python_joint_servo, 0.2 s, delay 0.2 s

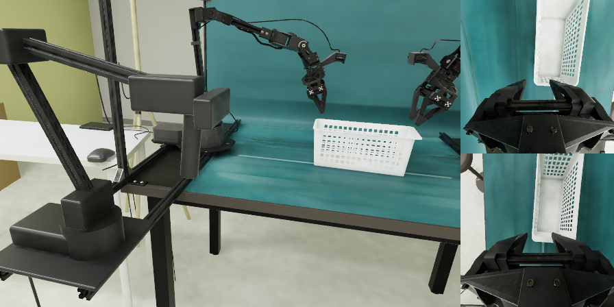R joints 18 -28 42 -11 50 21, -58 -177 183, 0 46 -89, 100 0 0, 55. L joints 13 -6 24 -7 48 16, 64 75 172, -1 -42 -91, -100 1 1, 55. Camera -1054 121 398, 91 22 -35, 24 -97 1
right.servo_j([0.308, -0.485, 0.724, -0.191, 0.875, 0.375])
right.gripper.move(0.055)
left.servo_j([0.219, -0.107, 0.416, -0.127, 0.840, 0.279])
left.gripper.move(0.055)

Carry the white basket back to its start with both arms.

right.servo_j([0.326, -0.520, 0.693, -0.187, 0.924, 0.381])
right.gripper.move(0.056)
left.servo_j([0.224, -0.150, 0.398, -0.121, 0.875, 0.269])
left.gripper.move(0.056)
